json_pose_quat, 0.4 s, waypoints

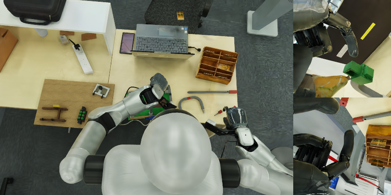R 291 -341 189, 42 5 -91, 90 12 42, 29, tips 27 109 126, 18 143 135, 2 107 74, -19 110 78, -39 109 74. L 430 4 176, 22 41 -89, -88 48 1, 34, tips 55 -110 116, 59 -150 129, 28 -105 67, 7 -114 72, -12 -119 68. Camera -21 46 1323, 33 1 -94, 3 -100 0
{"right": {"position": [0.291, -0.341, 0.189], "rotation": [0.145, 0.645, 0.733, 0.160], "gripper": 0.029, "thumb": [0.027, 0.109, 0.126], "index": [0.018, 0.143, 0.135], "middle": [0.002, 0.107, 0.074], "ring": [-0.019, 0.110, 0.078], "little": [-0.039, 0.109, 0.074]}, "left": {"position": [0.430, 0.004, 0.176], "rotation": [0.204, -0.494, 0.836, 0.126], "gripper": 0.034, "thumb": [0.055, -0.110, 0.116], "index": [0.059, -0.150, 0.129], "middle": [0.028, -0.105, 0.067], "ring": [0.007, -0.114, 0.072], "little": [-0.012, -0.119, 0.068]}}

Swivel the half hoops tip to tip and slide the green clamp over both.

{"right": {"position": [0.290, -0.341, 0.189], "gripper": 0.034}, "left": {"position": [0.438, 0.014, 0.149], "rotation": [0.205, -0.494, 0.836, 0.126], "gripper": 0.032}}
